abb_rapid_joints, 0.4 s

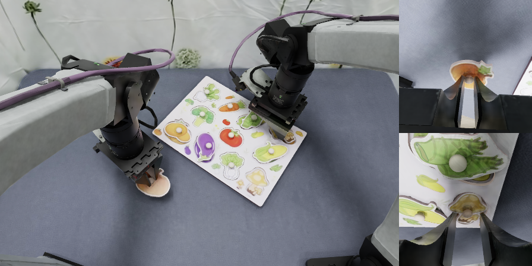R joints 18 113 76 -53 -1 -32, 314 -168 26, 0 1 -100, 76 -65 -1, 32. L joints -21 86 52 -56 0 -66, 199 140 59, 0 0 -100, 70 -71 0, 13. Camera -8 72 584, 50 -7 -86, -7 -100 4
T_ROB_R: MoveAbsJ [17.6,112.9,75.6,-52.6,-0.8,-31.8], vmax, fine, tool0;
T_ROB_R: g_MoveTo 32.4;
T_ROB_L: MoveAbsJ [-21.0,86.3,52.4,-56.1,-0.2,-65.7], vmax, fine, tool0;
T_ROB_L: g_MoveTo 13.0;

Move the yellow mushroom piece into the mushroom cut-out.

T_ROB_R: MoveAbsJ [17.7,112.6,75.8,-53.2,-0.5,-31.6], vmax, fine, tool0;
T_ROB_R: g_MoveTo 0.0;
T_ROB_L: g_MoveTo 0.0;
